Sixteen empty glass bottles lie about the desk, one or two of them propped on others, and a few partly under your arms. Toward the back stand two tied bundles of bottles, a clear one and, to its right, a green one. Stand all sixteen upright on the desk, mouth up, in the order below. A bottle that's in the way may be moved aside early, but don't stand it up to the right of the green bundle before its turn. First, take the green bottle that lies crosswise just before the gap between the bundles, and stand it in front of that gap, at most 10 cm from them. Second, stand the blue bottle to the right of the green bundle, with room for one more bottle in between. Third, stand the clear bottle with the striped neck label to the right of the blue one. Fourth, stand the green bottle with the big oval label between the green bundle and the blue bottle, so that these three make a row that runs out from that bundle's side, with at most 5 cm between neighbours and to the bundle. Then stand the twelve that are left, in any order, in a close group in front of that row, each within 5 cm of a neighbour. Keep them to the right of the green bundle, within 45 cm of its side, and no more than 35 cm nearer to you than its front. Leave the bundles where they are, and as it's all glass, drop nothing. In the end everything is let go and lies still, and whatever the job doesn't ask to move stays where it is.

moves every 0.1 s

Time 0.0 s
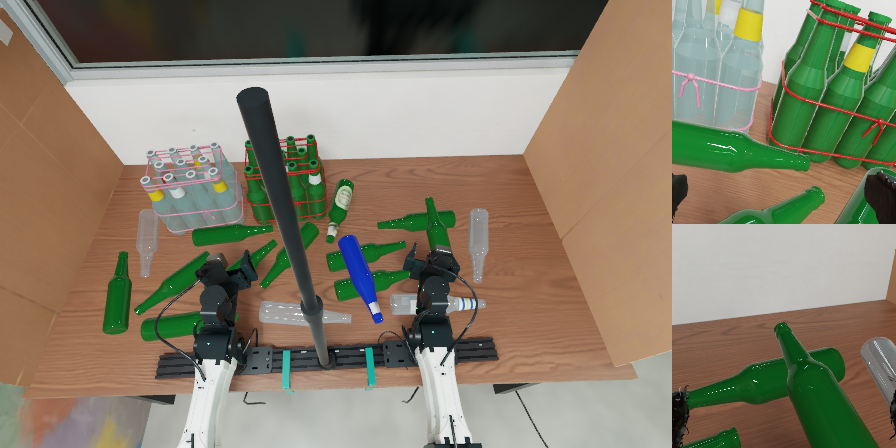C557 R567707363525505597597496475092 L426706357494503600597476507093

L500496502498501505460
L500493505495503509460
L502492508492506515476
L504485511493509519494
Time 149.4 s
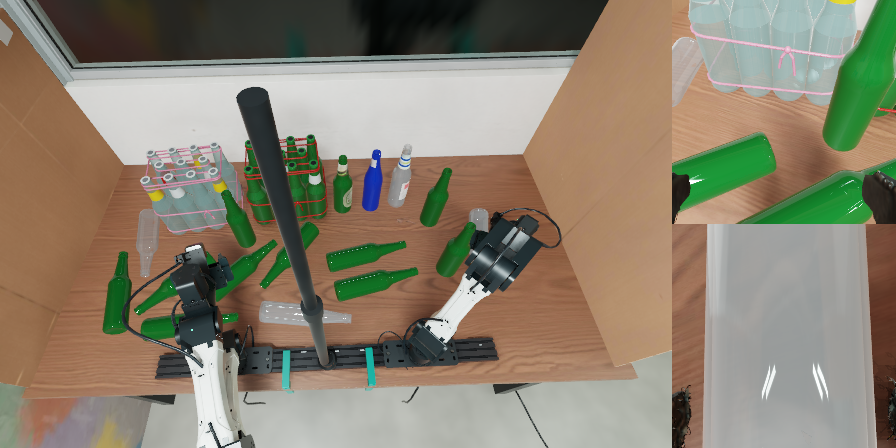C557 R617748386492582557595524478091 L409700349472537589595500530090

R504498505
R504498505
R503497505
R503496505
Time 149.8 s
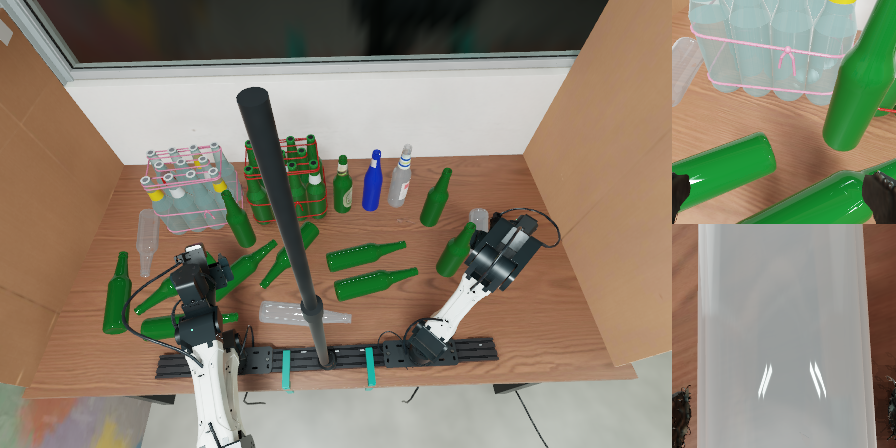C557 R617748386493582556594524477091 L409700349472537589595500530090

R503496504
R504496503
R502497502
R501498501
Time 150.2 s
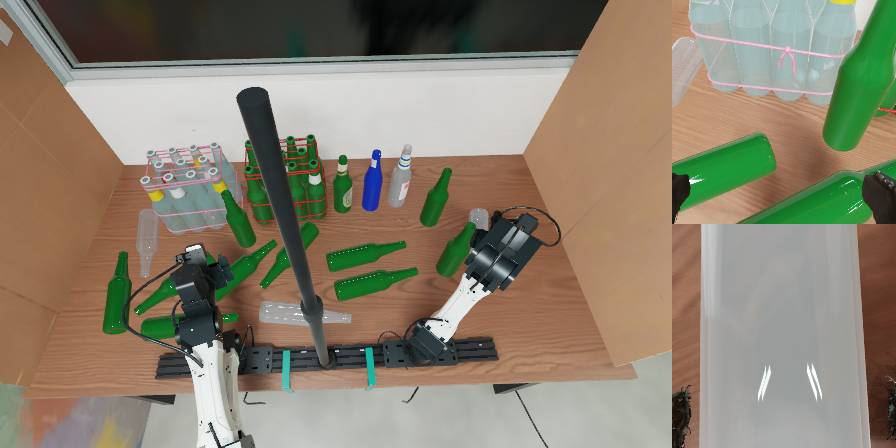C557 R617748387494582557595523477091 L409700349472537589595500530090

hold
hold
R500499501500500499460
R500500501500500500460
R500500501500500500460
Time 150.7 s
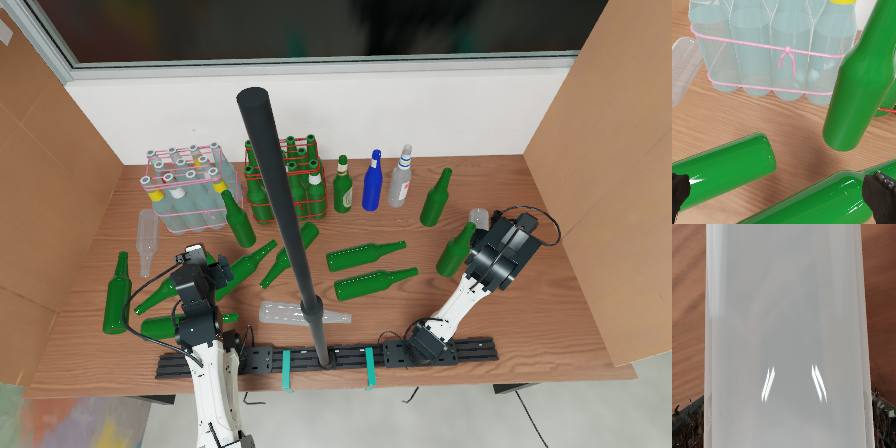C557 R617747387494582557595523477063 L409700349472537589595500530090

R501500500500500500460
R501500499500500500460
R501500500500500500460
R501494497
R502488494
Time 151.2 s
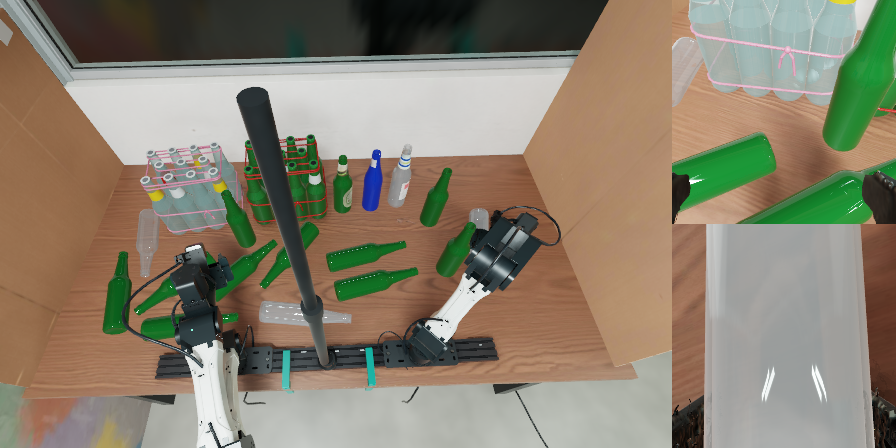C557 R617747387494582557595523477063 L409700349472537589595500530090

R501480492
R500473490
R503463489501499497490
R507455490502498495490
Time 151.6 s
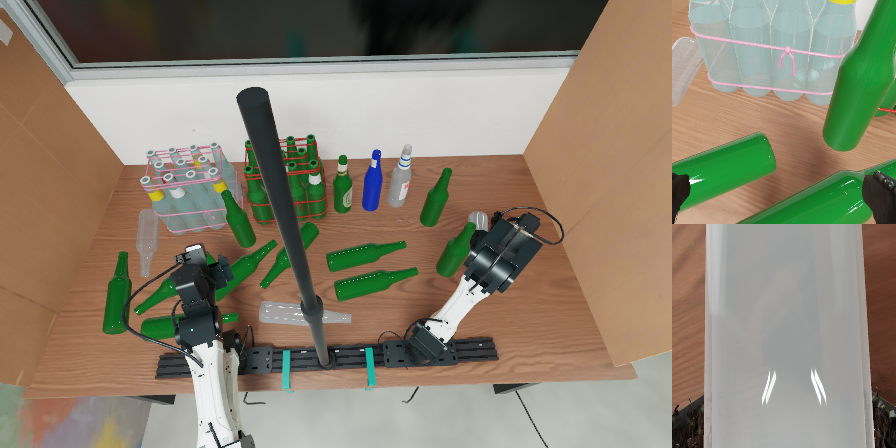C557 R615745383490586551593526475063 L409700349472537589595500530090

R511446495502493490490
R514438500502489487490
R514446505505490487490
R512459507508493488490
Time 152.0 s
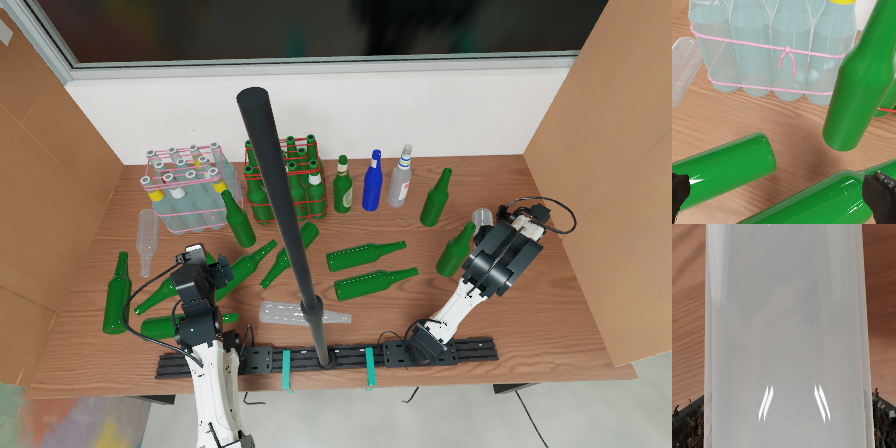C557 R618736381492588546596519480063 L409700349472537589595500530090

R507471505507495492490
R504476503506497495490
R503476504507498496490
R503475504507498496490
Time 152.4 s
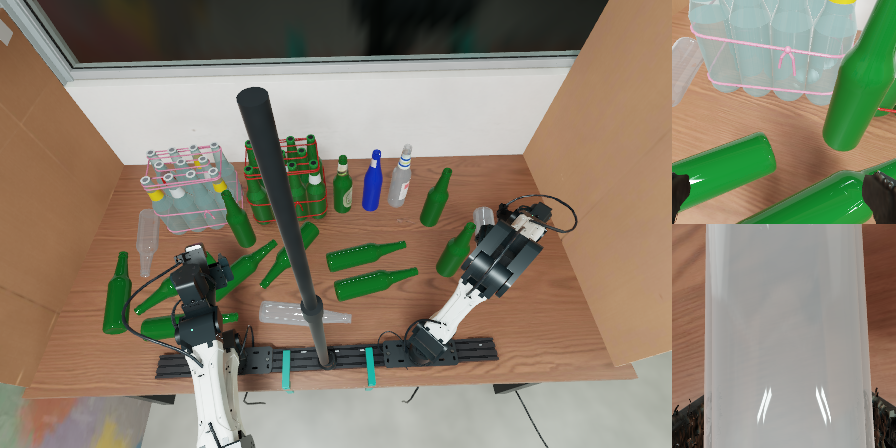C557 R619734381493588547597516482063 L409700349472537589595500530090

R503477504507498497490
R501483504505499498490
R500491504503499500490
R498498502
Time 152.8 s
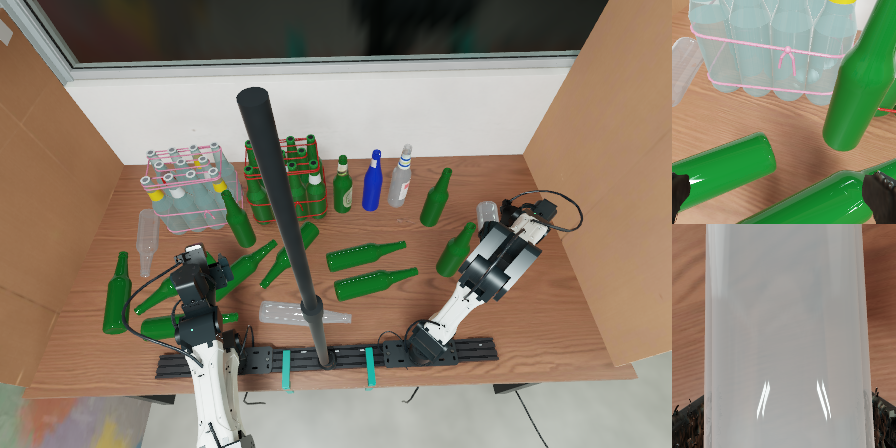C557 R619729382495586551598515484063 L409700349472537589595500530090

hold
hold
hold
hold
R497495503497495497490
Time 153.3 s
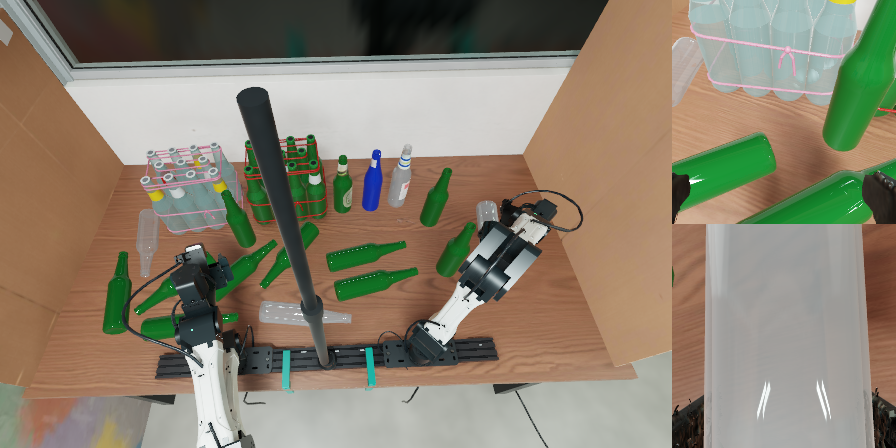C557 R619729382494586551598516485063 L409700349472537589595500530090

R493490506495490493490
R496485506492486488490
R496483506489483485490
R498481503488482484490
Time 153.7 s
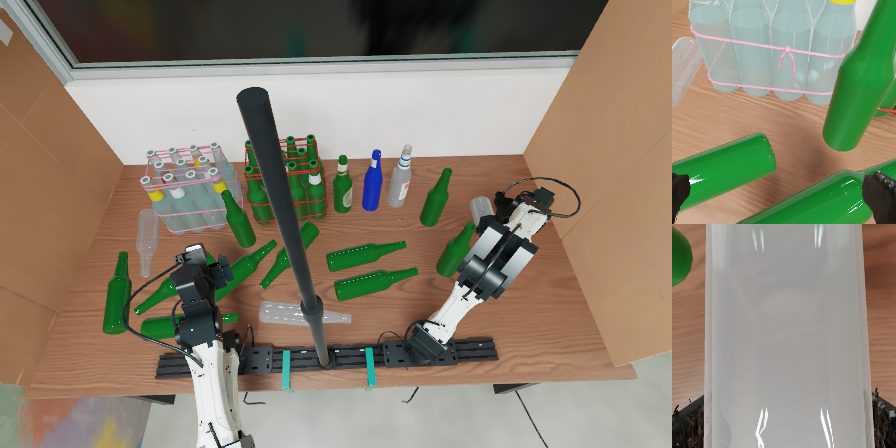C557 R617723383494590544600508498063 L409700349472537589595500530090

R502482501487481482490
R503484500487481482490
R503486499486481482490
R503487499485481482490
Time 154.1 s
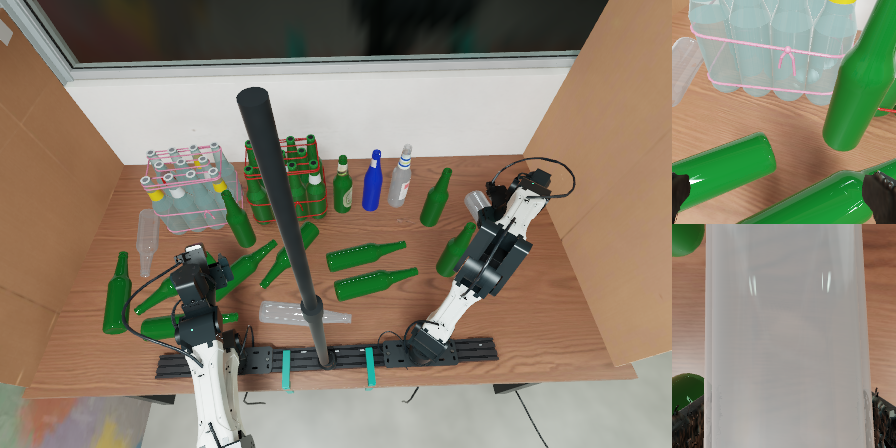C557 R617714384500594535599495515063 L409700349472537589595500530090

R503489498484482483490
R504490499483482483490
R505493498483482483490
R505495498482482483490
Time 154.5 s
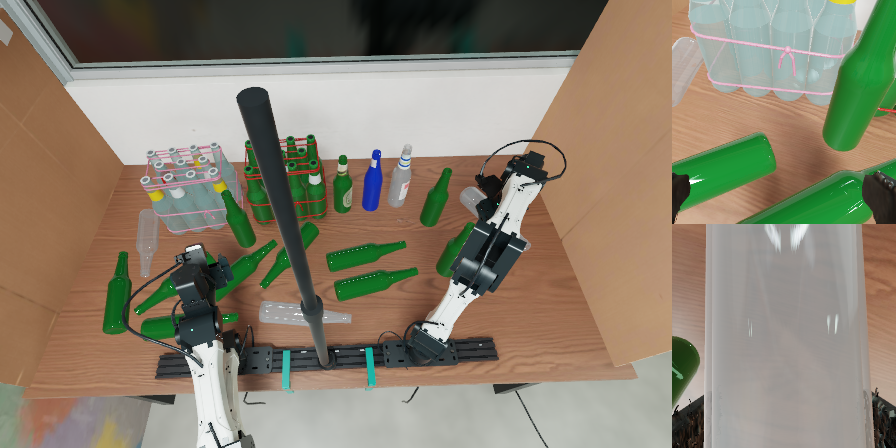C557 R615703385510596526591481537063 L409700349472537589595500530090

R505497497481482483490
R505496498480482483490
R505495498480482482490
R504495497480483482490
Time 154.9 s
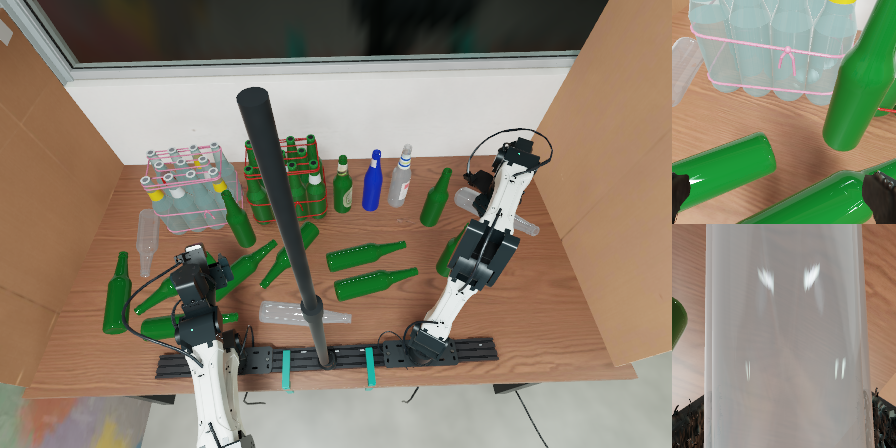C557 R614696386519597517578474557063 L409700349472537589595500530090

R504494497480483481490
R504494497480484481490
R504494498479484480490
R503494498479484480490
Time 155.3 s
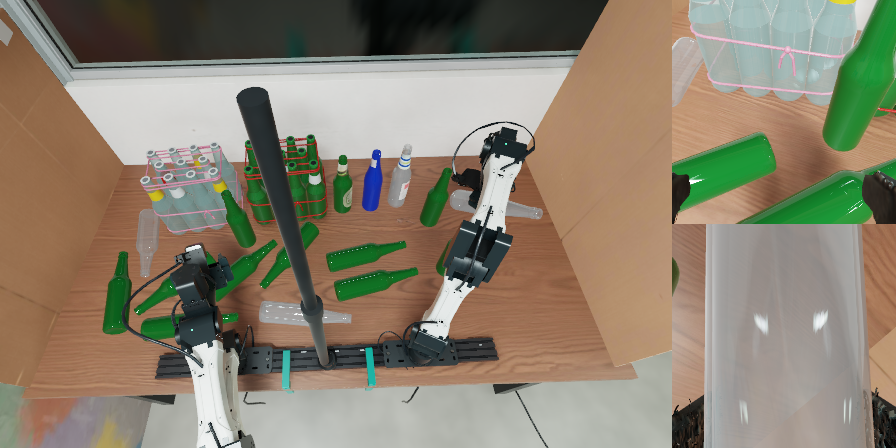C557 R611690386530595511564472572063 L409700349472537589595500530090

R503494499479484480490
R502494500478484479490
R501494501478485478490
R500497502478485478490
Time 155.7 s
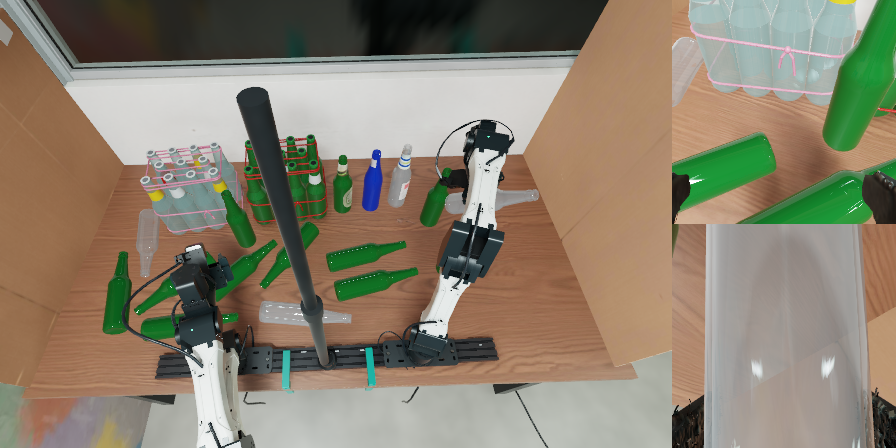C557 R606684388543590505542475587063 L409700349472537589595500530090

R499498503478486477490
R497500503478486476490
R495500504478486475490
R491506504478486474490
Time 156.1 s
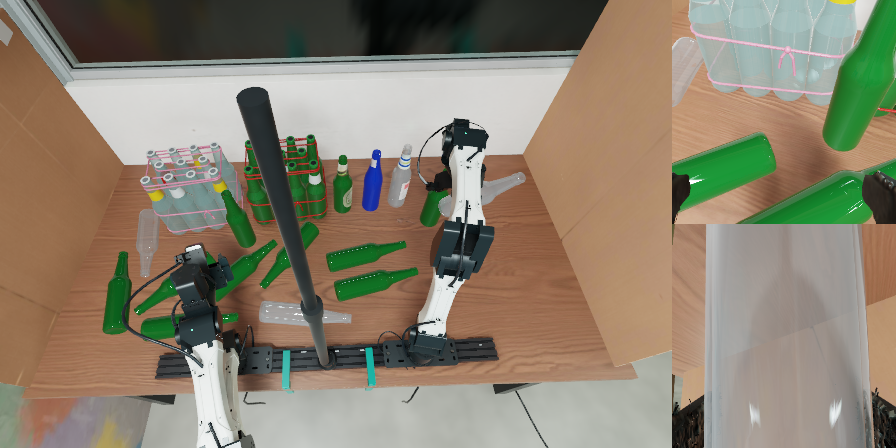C557 R599681391556583503523481595063 L409700349472537589595500530090

R487513502477487473490
R485523501479488473490
R485527501483489473490
R490531499487492474490
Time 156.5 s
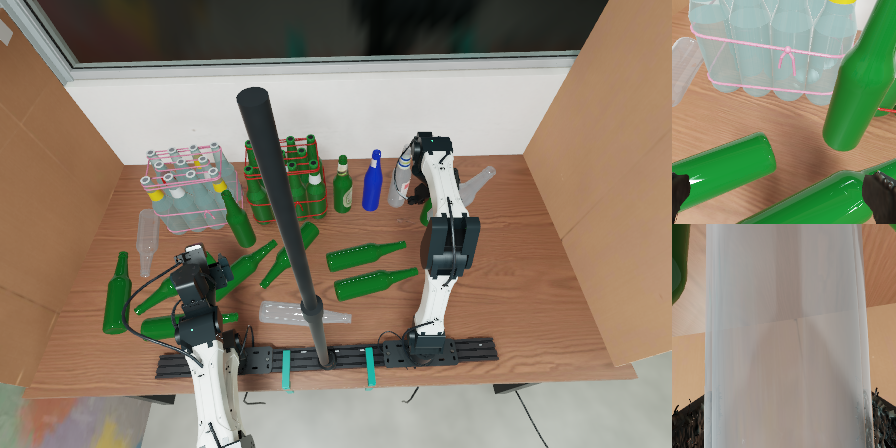C557 R589689394568574502505493600063 L409700349472537589595500530090

R495531497490495475490
R502531496493497477490
R507532496494498478490
R510522495494499480490
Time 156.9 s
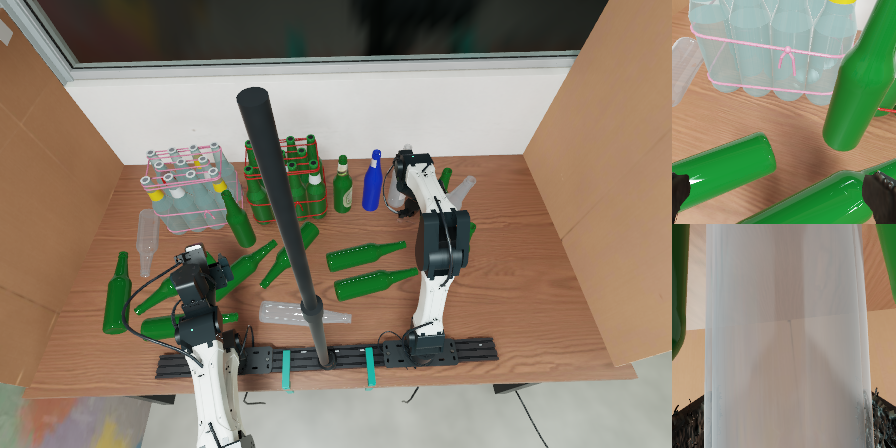C557 R585699395574567503501494600063 L409700349472537589595500530090

R511521493492499481490
R512523494492499482490
R512527494491499483490
R511524494490499484490
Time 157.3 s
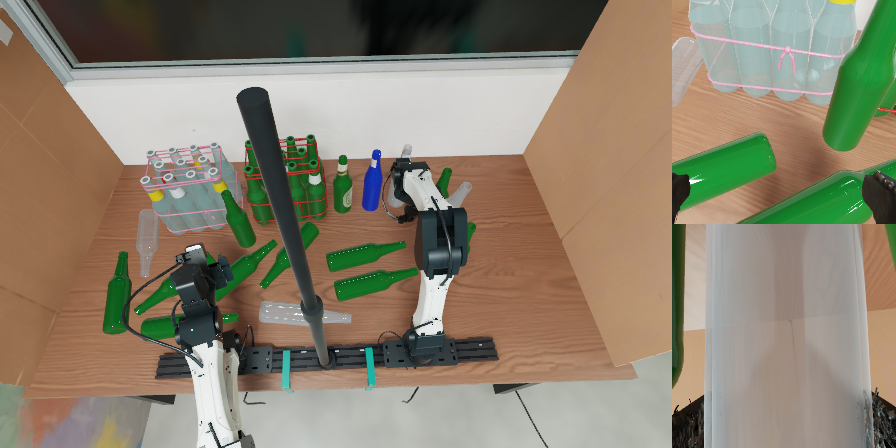C557 R586705395577564503501495600063 L409700349472537589595500530090

R512520493491499485490
R512517493492499485490
R513516492492499485490
R513515492491500486490
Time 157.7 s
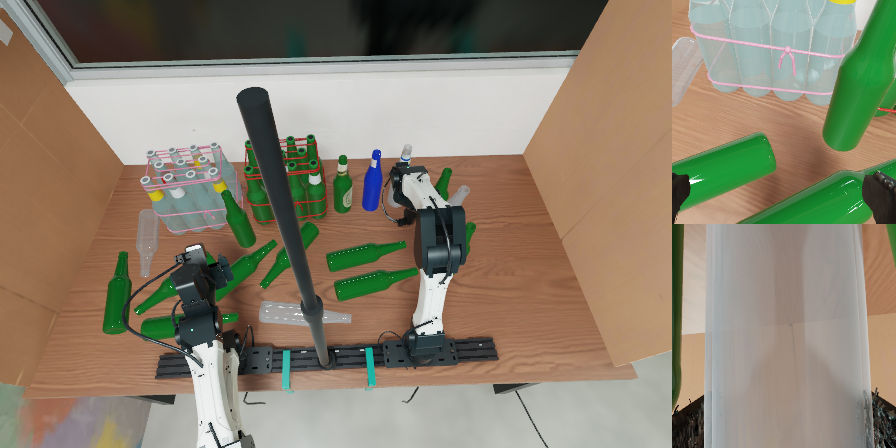C557 R586708395577564503501495600063 L409700349472537589595500530090

R514515491491500486490
R513516492492500486490
R513515491492499486490
R513513491491499486490
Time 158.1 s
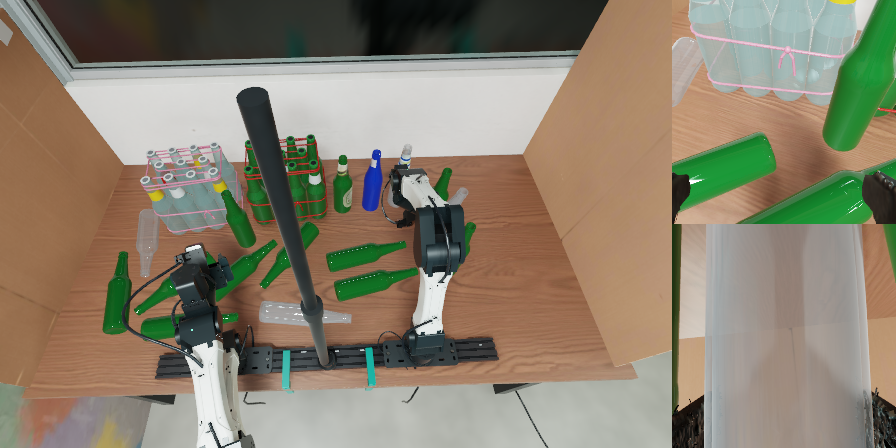C557 R586711395577564503501494600063 L409700349472537589595500530090

R513510490491500486490
R513507490491500486490
R513507491492500486490
R513506492492499486490
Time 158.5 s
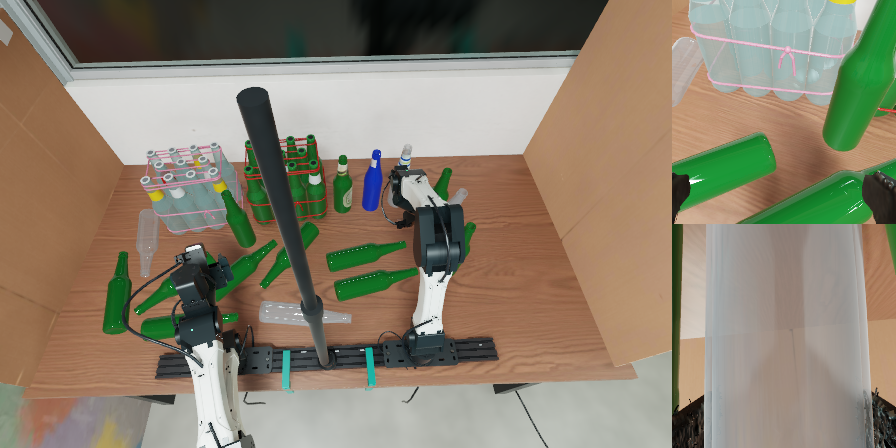C557 R586712395577564502501495600063 L409700349472537589595500530090

R513506491492499486490
R512504492493499487490
R510497496496499489490
R509492500499499491490
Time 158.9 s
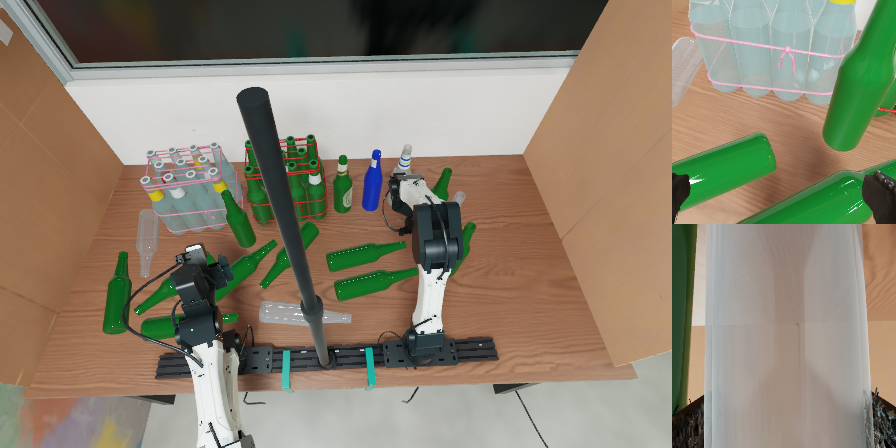C557 R588715393581558498501502600063 L409700349472537589595500530090

R507492501501499493490
R505494501500500495490
R502496500500500497490
R501497501
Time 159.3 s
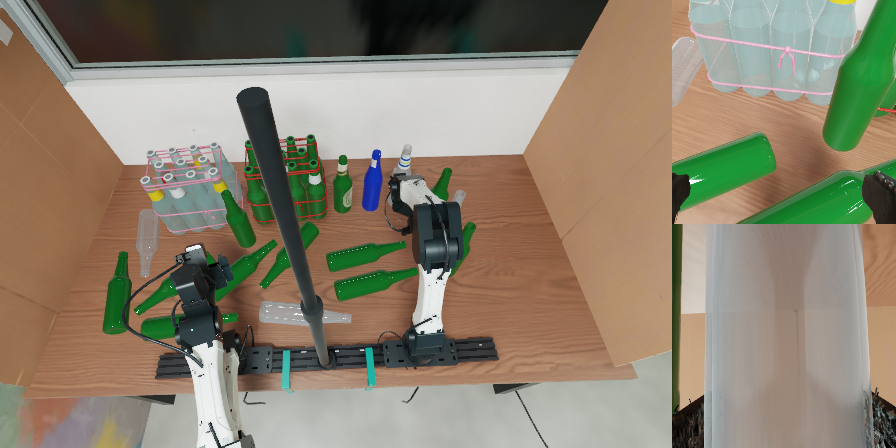C557 R589713393584554499501501600063 L409700349472537589595500530090

hold
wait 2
R499505501
R499509501
R499512500
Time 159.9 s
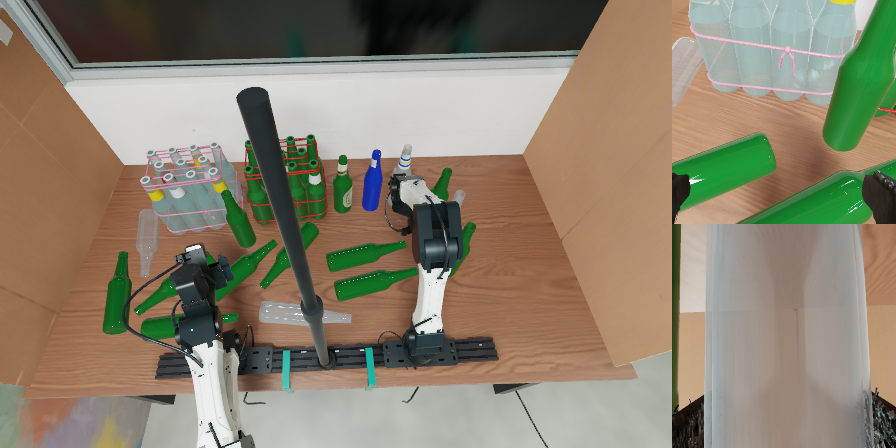C557 R589714393585553499501501600063 L409700349472537589595500530090

R499512499
R499512498
R499513498
R499513498
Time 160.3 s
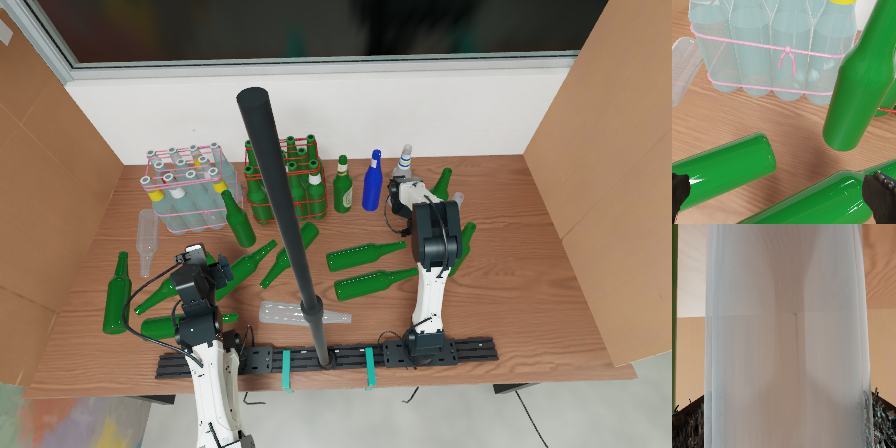C557 R589717394585553499501501600063 L409700349472537589595500530090

R499513498
R499510498
R499507498
R499507498
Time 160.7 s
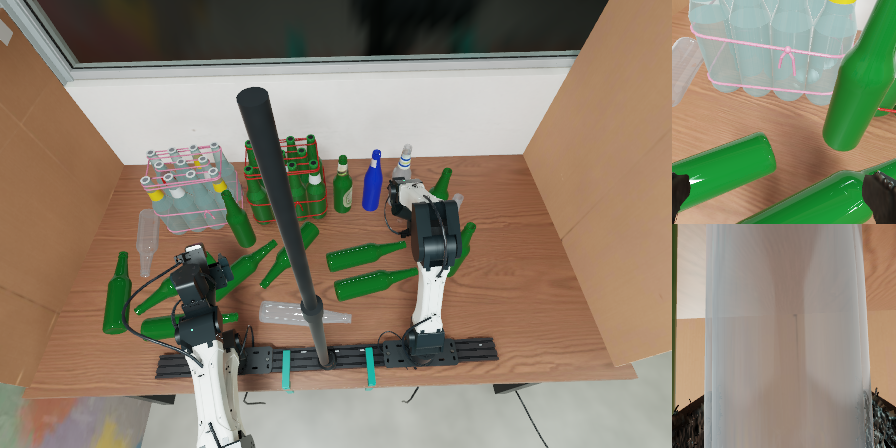C557 R589718394585553499501501600063 L409700349472537589595500530090

R499507498
R499507498
R498507498
R498507498
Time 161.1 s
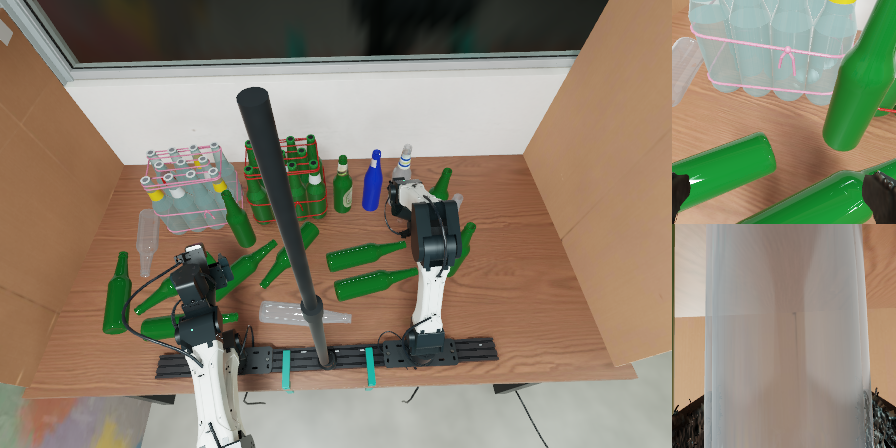C557 R589717394585552500500500600063 L409700349472537589595500530090

R498507498
R499507498
R499507498
R499506498
R499507498
R498507498
R499504499
R500502500
R500502500499501503519
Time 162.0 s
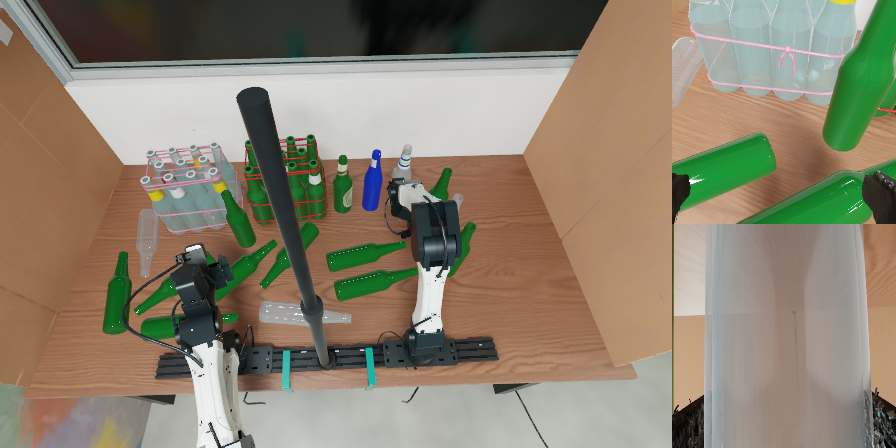C557 R589717394586551500500500600064 L409700349472537589595500530090

R500502501499500503519
R500502501499500503516
hold
hold
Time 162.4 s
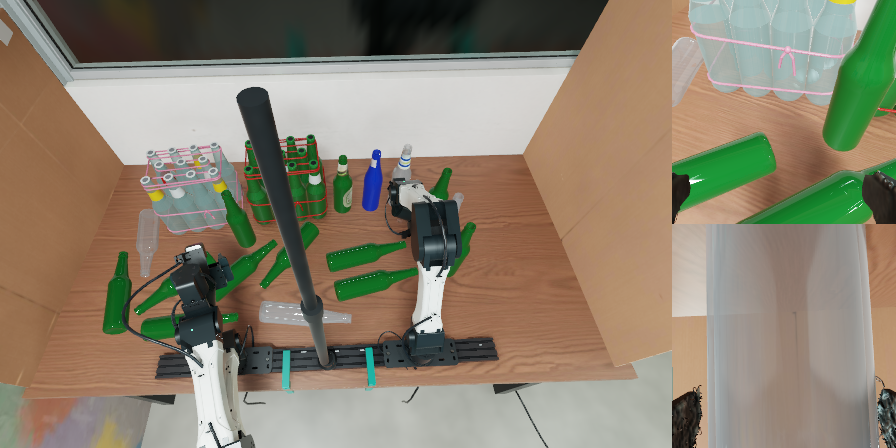C557 R590718394586552499500500600081 L409700349472537589595500530090

hold
R492492505501499502500
R486484511503498502500
R478473512505499501500
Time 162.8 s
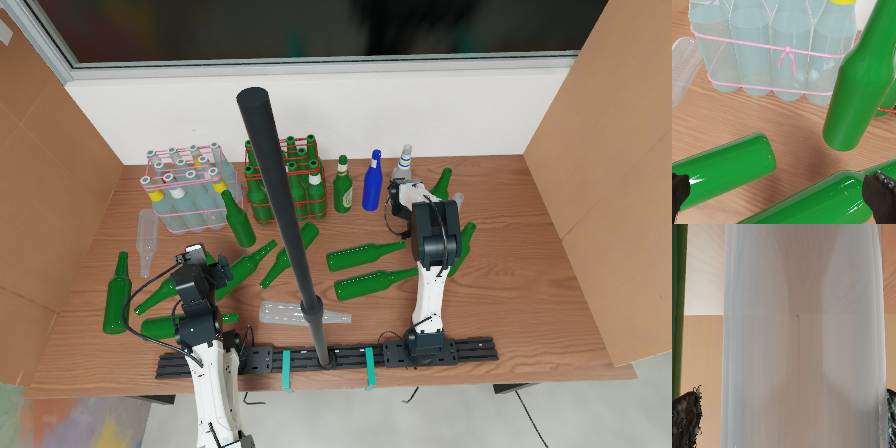C557 R589717393585553498500505600081 L409700349472537589595500530090

R472466513507499501500
R469465511508500501500
R469466510509501501500
R467469508509501504512
